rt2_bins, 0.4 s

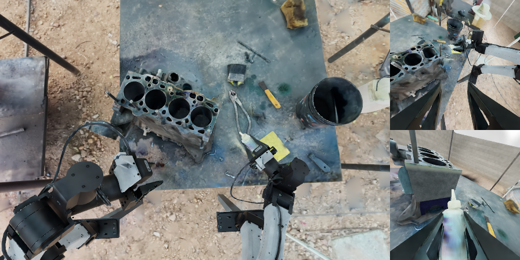R 310 -318 204, 81 53 -23, 58 -76 28, 34. L 217 -22 427, 22 -76 -61, -88 -43 22, 48. Camera 226 -127 981, 17 -1 -99, -5 -100 0

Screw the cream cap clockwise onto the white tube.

0 140 99 108 124 153 115 195 127 128 129 128 129 128 130
